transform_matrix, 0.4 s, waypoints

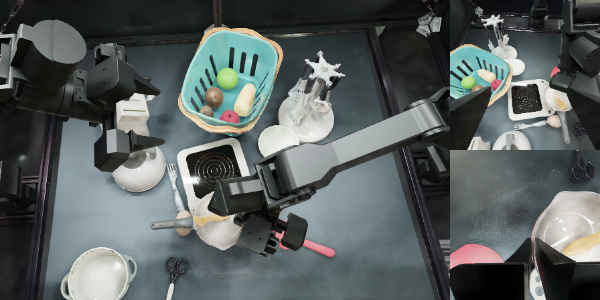R -113 -27 72, -21 27 -94, 45 88 15, 2. L 30 118 313, 6 -77 -64, -100 -8 1, 86. Camera -251 23 823, 39 -2 -92, -7 -100 -1
right matrix: -0.867 0.454 -0.207 -0.113 0.395 0.878 0.270 -0.027 0.304 0.152 -0.940 0.072; gripper: 0.002
left matrix: 0.057 -0.997 0.060 0.030 -0.633 -0.082 -0.770 0.118 0.772 0.006 -0.636 0.313; gripper: 0.086

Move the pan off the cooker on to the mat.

right matrix: -0.946 -0.009 -0.323 -0.210 -0.058 0.988 0.141 -0.104 0.318 0.152 -0.936 0.040; gripper: 0.000
left matrix: 0.056 -0.997 0.060 0.030 -0.633 -0.082 -0.770 0.118 0.772 0.005 -0.635 0.313
